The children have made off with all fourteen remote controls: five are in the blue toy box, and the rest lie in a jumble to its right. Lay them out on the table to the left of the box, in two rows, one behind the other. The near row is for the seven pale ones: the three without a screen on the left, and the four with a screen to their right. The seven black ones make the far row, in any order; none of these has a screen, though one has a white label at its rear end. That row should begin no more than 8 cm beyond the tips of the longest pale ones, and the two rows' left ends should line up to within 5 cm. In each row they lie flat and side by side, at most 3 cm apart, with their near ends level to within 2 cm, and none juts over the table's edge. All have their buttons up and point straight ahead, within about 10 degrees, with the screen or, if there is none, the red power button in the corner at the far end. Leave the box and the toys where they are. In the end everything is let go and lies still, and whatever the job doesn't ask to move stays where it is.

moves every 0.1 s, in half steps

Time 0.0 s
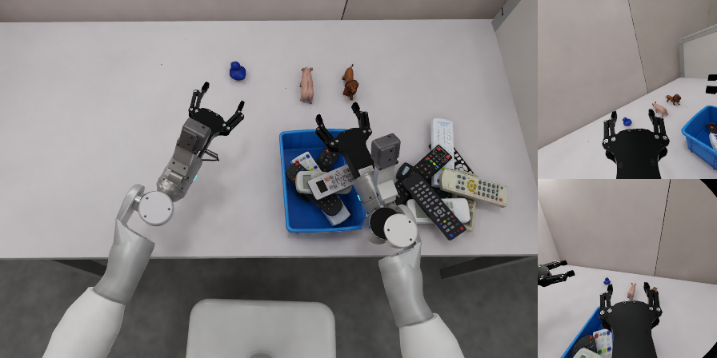C569 R544667352464492593593496536073e587676216 L485665359541492591590520461073e424677227

R516498488493500495492 L515496492493500507494
R532494475485500490492 L531492485484502514494
R560496455474500484494 L557484471476506523495
R574502439465500478500 L573484463469508528500
R593506425460500471500 L592482454462512533500
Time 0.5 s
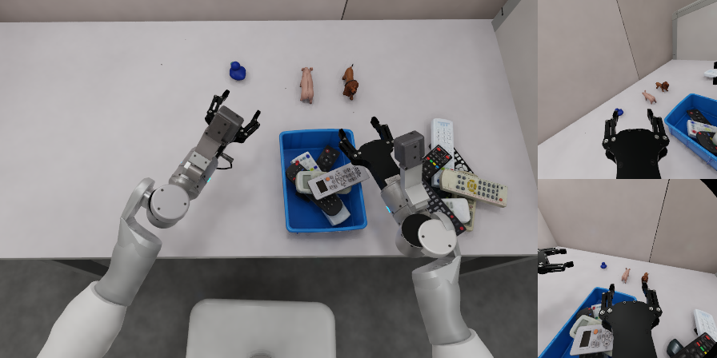C569 R554668344464514592593493537065e595671210 L495666355542516589585526455067e423676230

R600510419456500469500 L601484449458514536500
R606512417454498469500 L607482448458518536500
R606512417454496469500 L609486448458520536500
R608512418454496469500 L607492452458522534500
R606514419454496471500 L597506450452524545500e491270683
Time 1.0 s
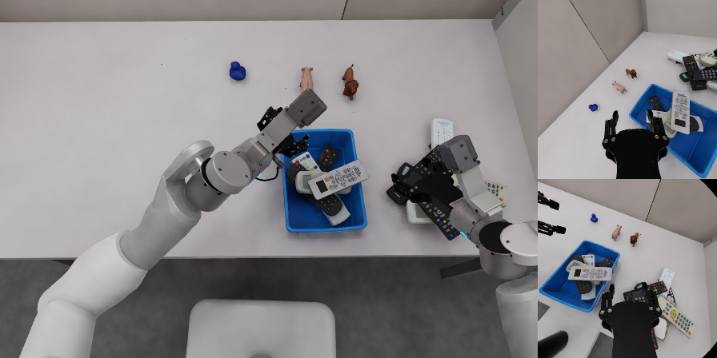C569 R582673321472563572588486546064e617651202 L522664341546558567569524432067e431658259

R596514430460496473500 L602520441441530552500e529224675
R587516439463496476500e552398488 L605528438434532560500e579192654
R564514453473498482500e538416492 L587532447436530561500e615202615
R548510465480498487500 L566528466443526556500e645232569
R523506479489500494500 L529512507467512541500e626312524
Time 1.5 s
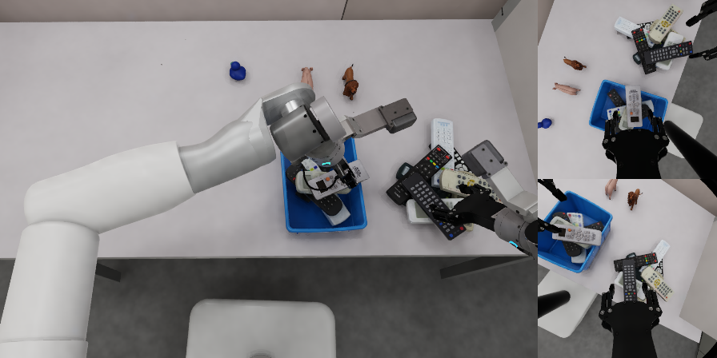C569 R598676308481583553584486552064e627632200 L546673325535591520542504409067e447616281

R511502494 L510508524486506524500e592402496
L504512513494502509500
Re504486499 L499504508
Re504486499 L497500504
hold
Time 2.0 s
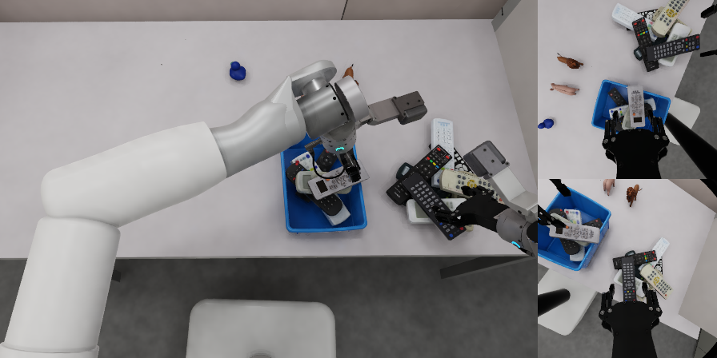C569 R599676308482583552584485552064e627630199 L547674328529594516540503409067e457605281

hold
hold
hold
hold
hold
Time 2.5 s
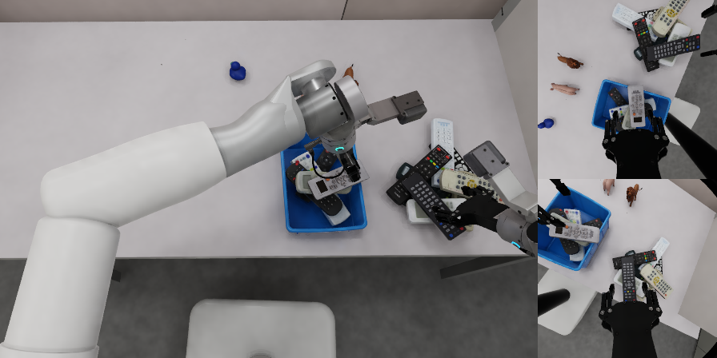C569 R599676308482583552584485552064e628630199 L547674328529594516541503409067e457606281

hold
hold
L502514490502500502500
L503530480503500505500
R509514493496500497500 L506550475503500505500
R518528489494500497500 L505560481503500505500e510504500
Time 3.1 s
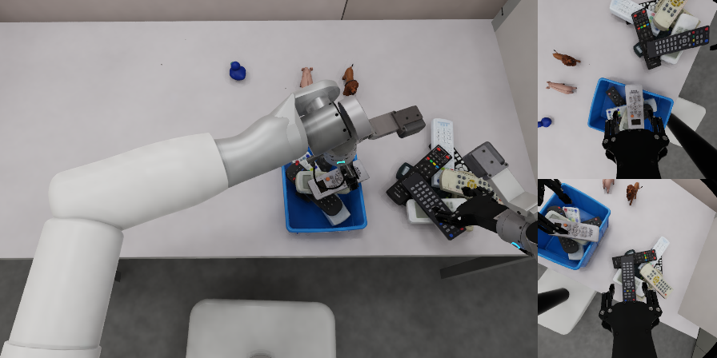C569 R600677307483584551584485552064e628629199 L548681325527595518541506409067e457609281

R529546480490502496500e506474491 L504560488e514494498
R534554475489502494500e506472491 L495554503
R531566481487502494500 L497540504
R520572491489502494500 L500532500
R508568499492500497500 L502516500500500500460
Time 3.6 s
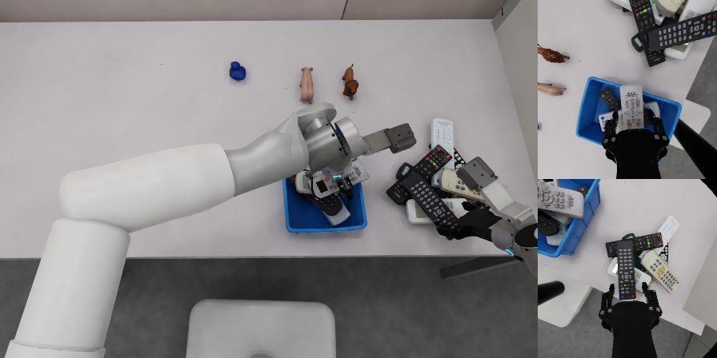C569 R606692304487588545584485553064e629625200 L548691324525595519541507409060e459610281

R501556504 L500506500500500500460e509484497
R503540505 L502500500500500500460e510478498
R502530502 L497498504502502502460
R502516502498502500460e504486511 L500500502500500500460
R502506500498500500460e505486509 L502500502500500500460
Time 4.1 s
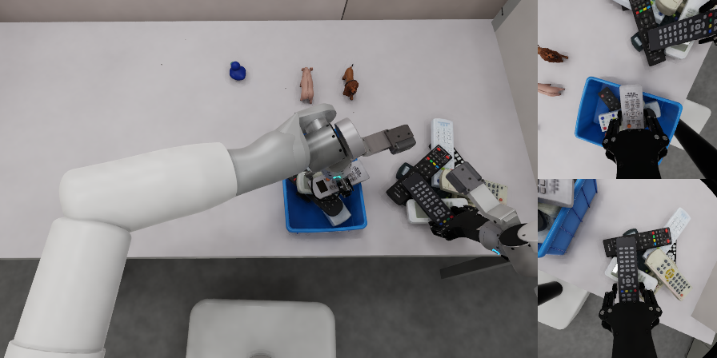C569 R606699305487589544584486553049e630623204 L548692324525595519541507409047e460607281

R502502498500500500460 L500480500
R503502496500500500460 L500458500
R502502498500500500460 L490434500502506502490
R500504498498500500460 L478424499501512504490e485430494
R500482498 L434454492499536508490e463422492
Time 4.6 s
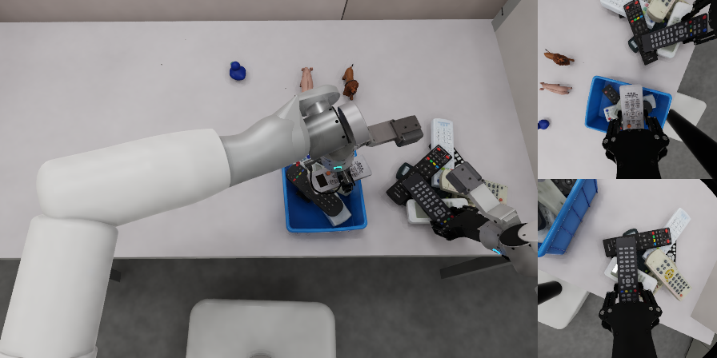C569 R606699305487589543584486553046e630622204 L545680323525596516533507406047e457599280

R500462498 L392488489500556514490
R478444511504494501490 L363510484497564518490
R455440517506490501490 L367510483496562515490
R410454528506478499490 L371512484494562513490
R378468542509470497490e516414592 L371516482492562511490e436492492
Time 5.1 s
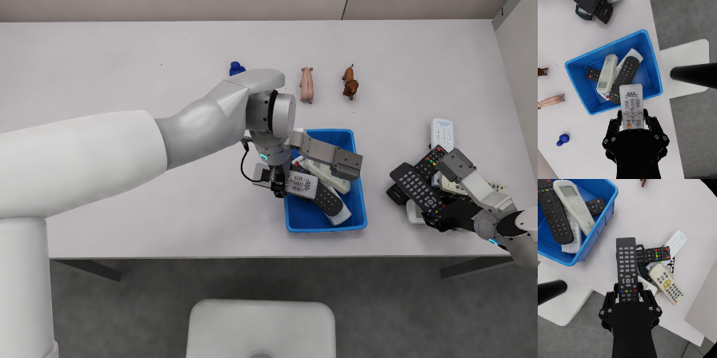C569 R593688309482588544578486560046e630617211 L514682318518598500474505403047e443586277

R366482540509466497490e503342638 L373518482491562509490e430506495
R372486539507466495490 L378520477487562504490
R373496533503464492490 L378522477488562502490
R367500532501464494490 L376522478488562500490
R367500534501466496490e439476616 L376524478488562498490
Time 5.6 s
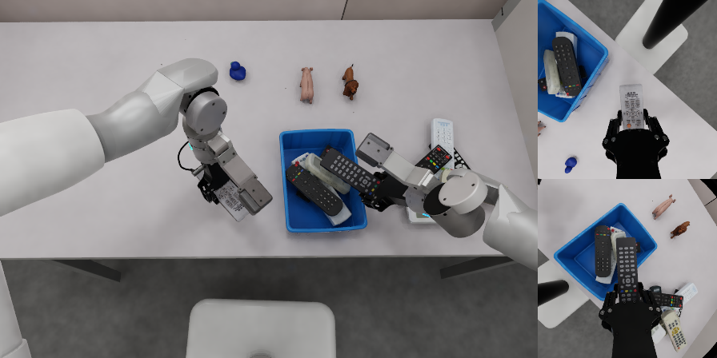C569 R560685319472586541557481580046e623588245 L484687313511598482424496435047e428588275

R365500537500466498490e452524598 L376528478486562496490
R363502537498466500490 L378530481485560494490e449540492
R372502530499466506490 L379534481483560493490e455542493
R414500519498480510490 L431522489490532496490
R465504505497496508490 L478508497498506500490
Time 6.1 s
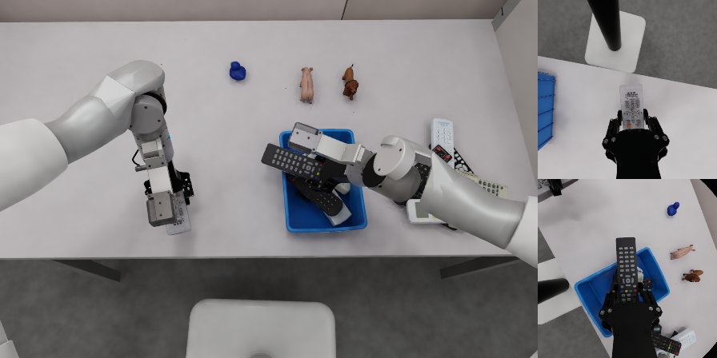C569 R534685326462586533536481591046e617605260 L459693308504595469404496474047e418595273

R491500503
R498498502
hold
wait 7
R508498501502500498490e503498496
R529492507505500495490e510488487
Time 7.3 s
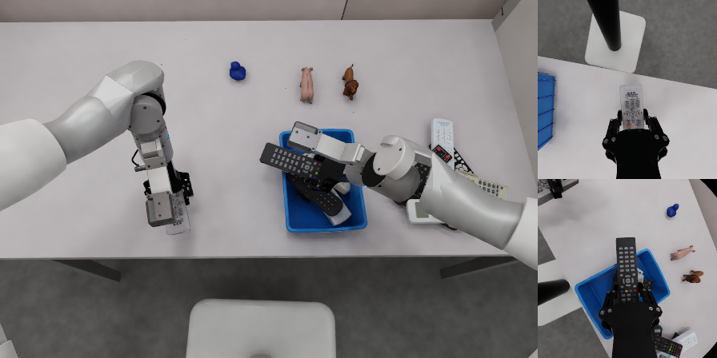C569 R534684326462586534536480591046e618606259 L459693308504595469404496474047e418595273

R563484514507502491490e520478473
R592476519508504487490e529470456
R617468516511506483490e536468441
R632460511511508481490e538470425
R640458500511510483490e540478411
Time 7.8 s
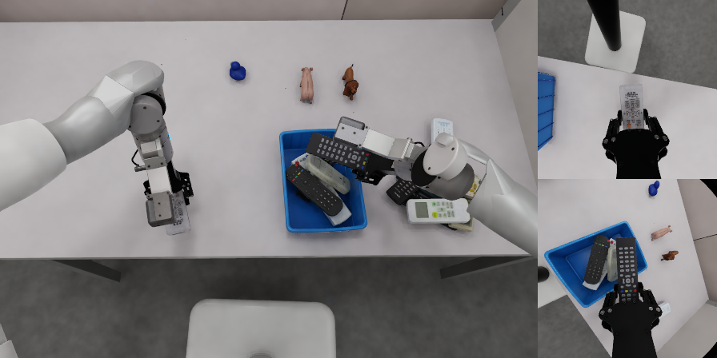C569 R561677329475587543536467587046e625601245 L459693308504595469404496474047e418595273

R637460489510512487490e538490401
R627468475507512491490e535508396
R609476464505510495490e527528395
R582488456504508501490e520548400
R552498455503506507490e510566410
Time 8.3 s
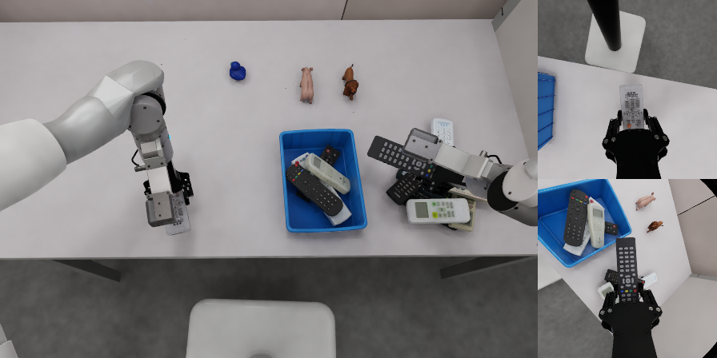C569 R588672322484586549540460583046e632607221 L459693308504595469404496474047e418595273

R523510457500502510490e502580425
R489512466502498512490e493596444
R457508479505494517490e484602463
R439508486505490517490e479596478
R430506493504488515490e475588494
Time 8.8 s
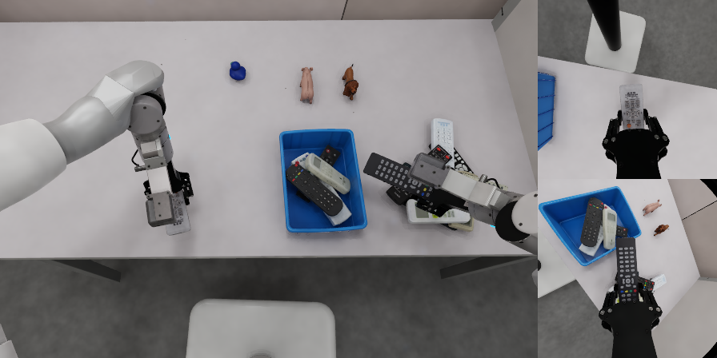C569 R583675315473583550541463584046e629628209 L459693308504595469404496474047e418595273

R428500497504486513490e475576506
R431494501506486511490e476562510
R445494501505490509490e480546511
R465496501501494506490e489526508
R486498502e495510505
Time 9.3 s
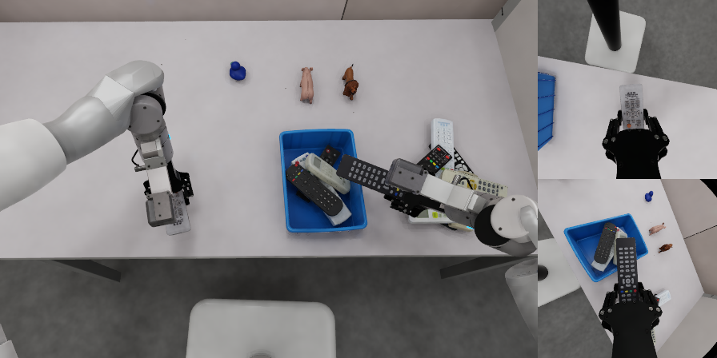C569 R571675315463579549536463586046e625641210 L459693308504595469404496474047e418595273

R496500501
hold
hold
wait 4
R483500503498498500490 L488498498498506498490
R466498509496494499490 L476496496497514495490
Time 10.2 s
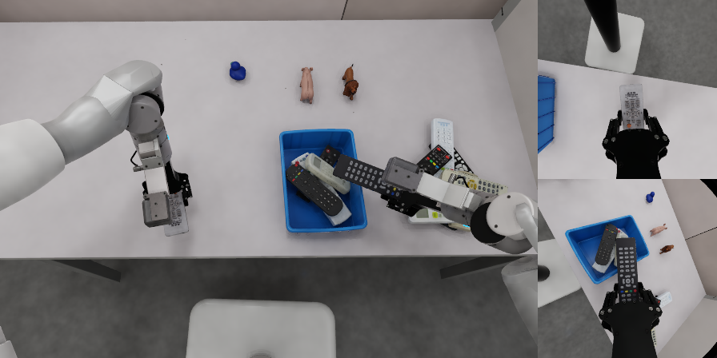C569 R569675315463579548535464587046e624641214 L458693308504594468403497477047e417595273

R434498520492488499490 L458512497495522493490
R412504529490486496490 L446530496493530491490
R389506537488482496490 L454534495493524491490
R372508541486480498490 L470526495495516493490
R364510543488478500490 L486514498499508496490
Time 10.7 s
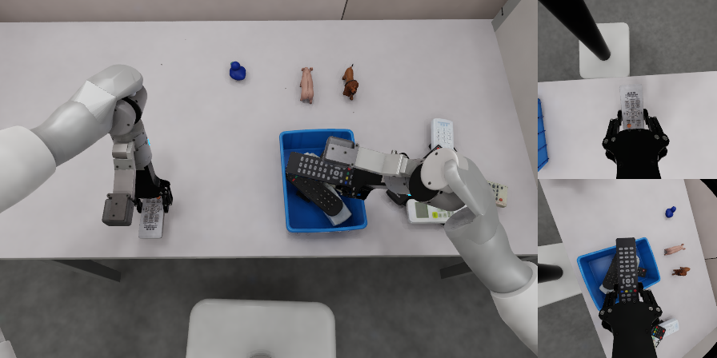C569 R544678322459585532522475594046e616645240 L447698307503593463400502497047e414600273

R366514544488478500490e431496627 L498506500
R368520542486478500490e425484618 Le510492504
R373522545486478498490 Le512490504
R370526540486478502490
R372530541486480502490
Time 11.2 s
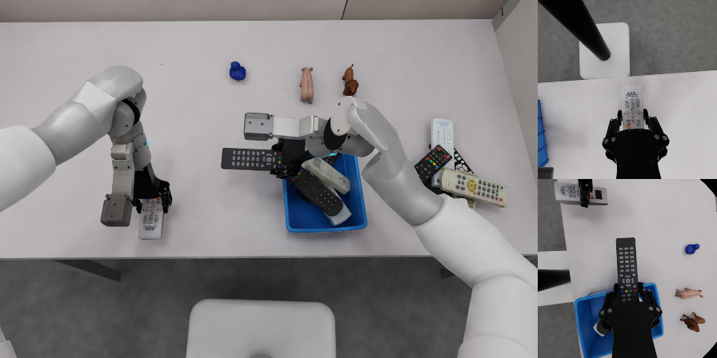C569 R510685332454588512503488599046e595645267 L447698307504593463400503498047e415600273

R376534539486480502490e395472575
R376538539485480504490e388462567
R433522530494490501490
R482506511
R503500505
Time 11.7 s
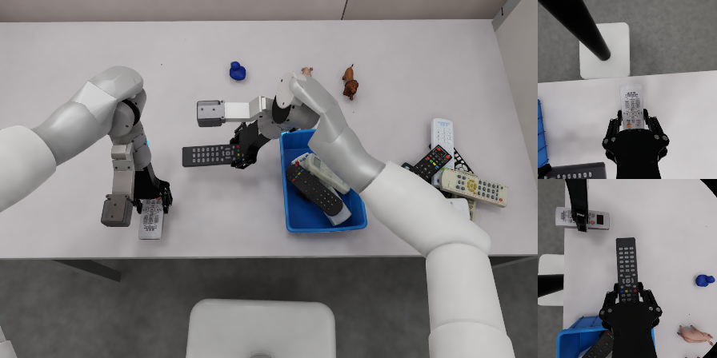C569 R491690337451587500493496600046e577640278 L447698307504593463400503498047e415600273

hold
hold
L500516500
L500534500501500496490
L503546496
Re509480507 L501548496
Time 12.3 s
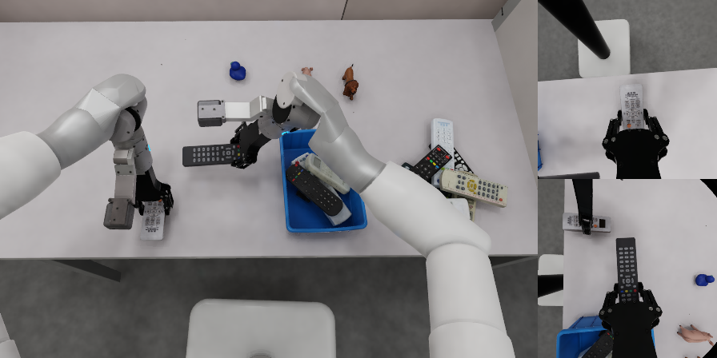C569 R491690337451587500493496600046e577640278 L447705307505593463400504498047e414604273

Re511474510 L503538496
R506500503 L503528496
L504514499498500498514
R497500495 L502506498498500498509
L504502501500500498508
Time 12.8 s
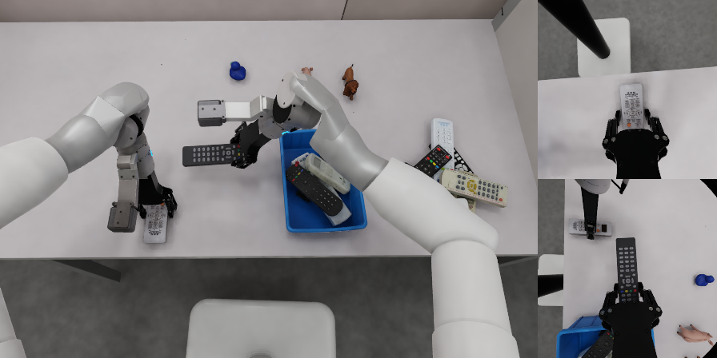C569 R491690337451587500493495600046e578637279 L447709307505593463400505498056e415607274

Re507478507 L502500498
R489500506498498500490e492472515 L502474498
R480500513498494498490 L500448498
R455518513494492501490 L497418504514500500508
R445538516491490503490 L497402504526500502508
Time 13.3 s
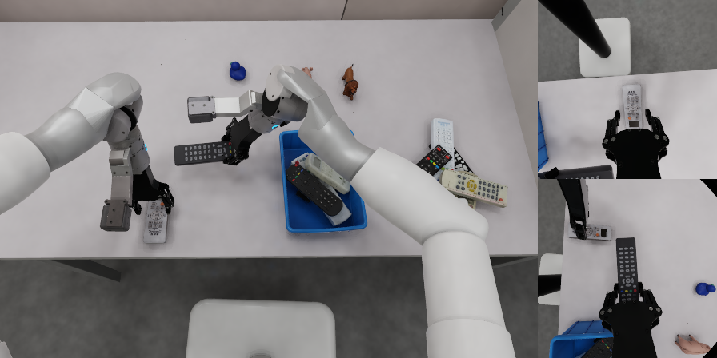C569 R485693340451587496488498599046e572634282 L447698307505595468400505498060e411600271

R453540513491492503490 L504412503529500498506
R466530513494496501490 L504432503527502498500
R483532507 L502466498514500498500
R493538503e486496502 L504486499
R500548500e492502499
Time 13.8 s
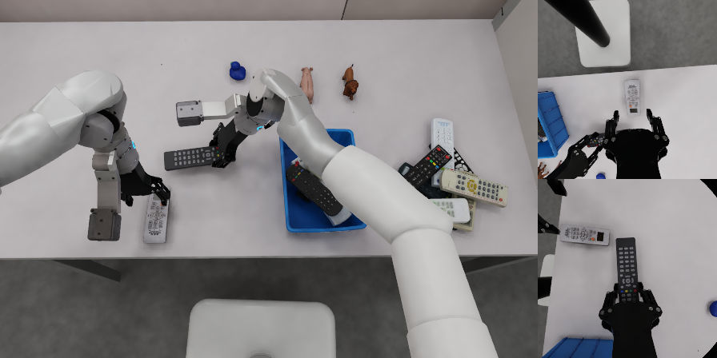C569 R479702341450586491484501599046e560634283 L447687307506598482400506499063e402592262

R504548503
R500536500
R500528500
R498514502500500502514
R498506500500500502514
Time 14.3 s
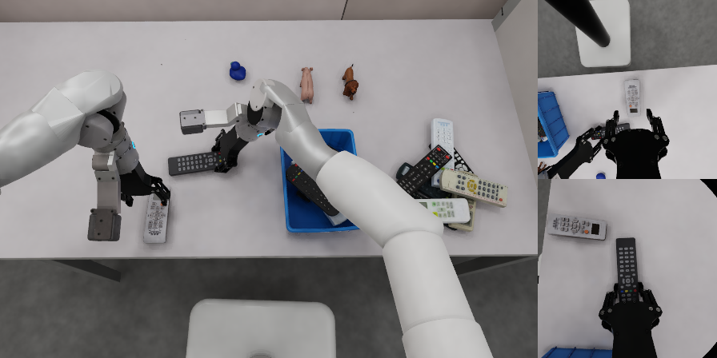C569 R480709342451587491484501599051e558636282 L447687307506598482400506498063e402592262

R498502500500502502513
hold
R500476502e513478508 L505494507500490500500
R500448502e522466514 L510490512502480498500
R507414507505500497505 L512488524502464498500
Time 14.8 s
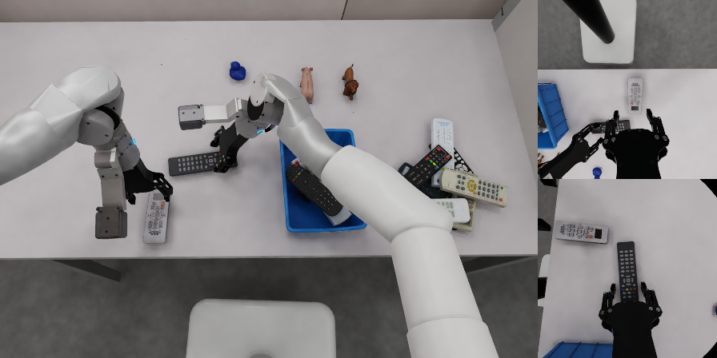C569 R480702341451586491485502599060e562632283 L449686309509598484401507487063e402591262

R506394503502498498505 L517488531500452498500
R557416497509492491500 L520490542500444498500
R611450491517488484500 L525492546501440496500
R642476486516486478500 L525494546499438494500
R639478481514484478500 L527498545497436493500
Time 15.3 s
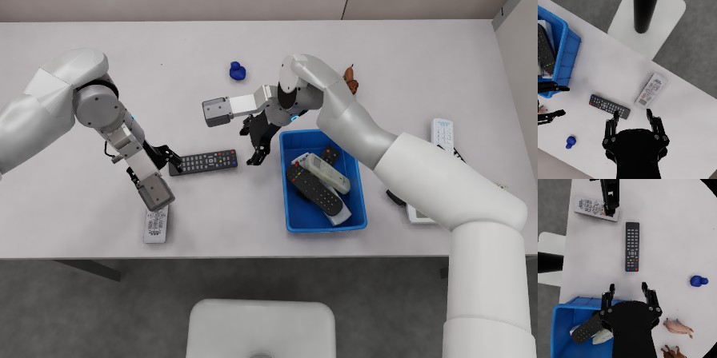C569 R502687339463593496475495597064e582622282 L456683320521597492422511438063e405591264

R637480481514484478500 L527500547495438491500
R639482481514484478500 L529502547493440491500
R639486481514484478500e587442459 L529506547490438488500
R641486482512484478500e580440454 L531508545490438488500e506528513
R643486482512484476500 L527514545488438488500
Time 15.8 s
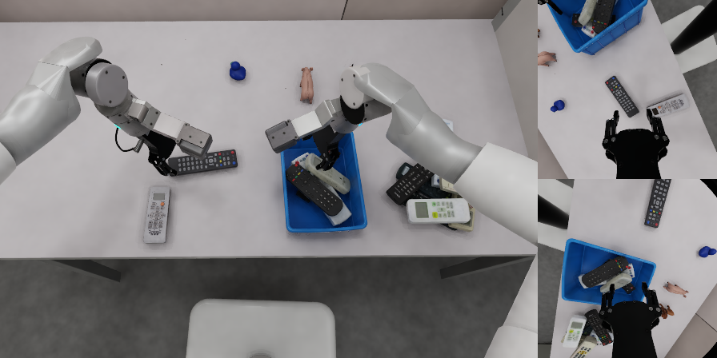C569 R538683335483598504459489591064e604610272 L464683332533594500470510405063e407595267

R641488482510484477500 L532516541486440484500
R639492479508484477500 L525524534488448486500
R641494480508484477500 L522528528488454488500
R639498479508484477500 L514526516489466490500
R639502479508486477500e547474434 L509522509493476493500
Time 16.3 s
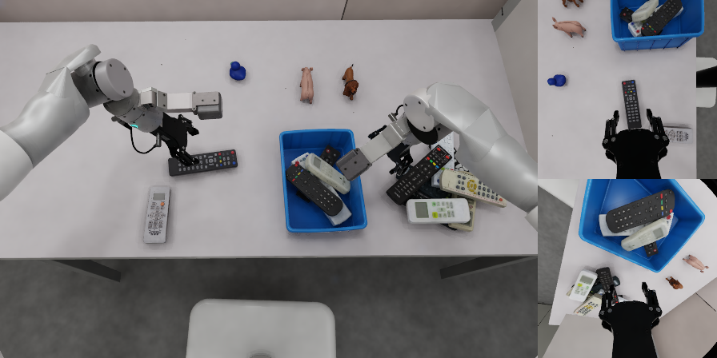C569 R574681332504599512443493582064e619605258 L469688340542591507512502401063e408602269

R623510479505488481500e538478441 L504512503494488497500
R610512483503488482500 L500506500
R577518486502492488500
R552522490501496492500
R521516493 L502502498
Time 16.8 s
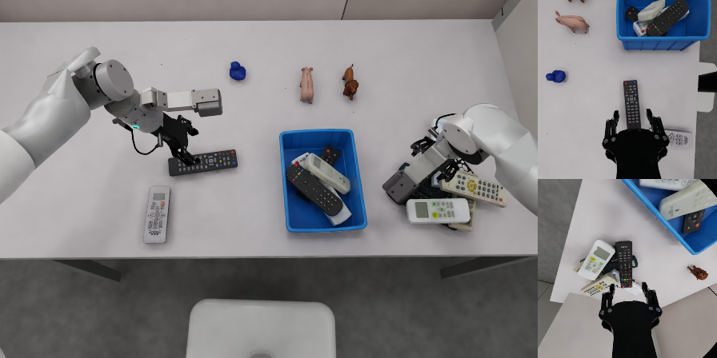C569 R596684329517597516435499576064e624603248 L469689341542590507515500401063e408603270

R505510493 L503502496
R499504496
R499504496
R499504496
R499504496
R498504498
hold
